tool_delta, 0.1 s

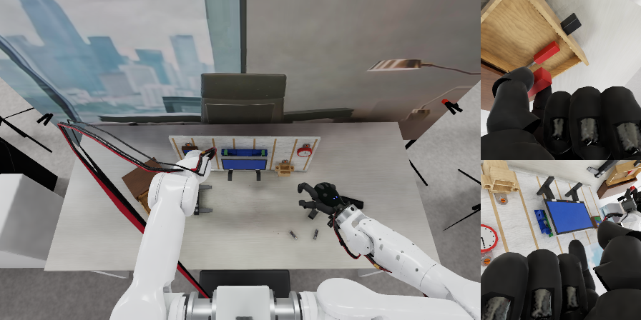R 193 954 341, -85 52 4, 5 14 -99, 23, tips -18 -132 192, -8 -160 191, -19 -118 105, -9 -115 98, 5 -116 88. L -348 1119 429, -21 94 27, -79 0 -62, 12, tips -11 145 196, -9 160 188, -13 122 113, 1 121 103, 13 122 91. Camera 1233, -1 89 45, 100 2 0

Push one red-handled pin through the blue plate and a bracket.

R500500500500500500502t500500500i500501500 L497499494500500500488t500500500i500500500r500500500l500500500
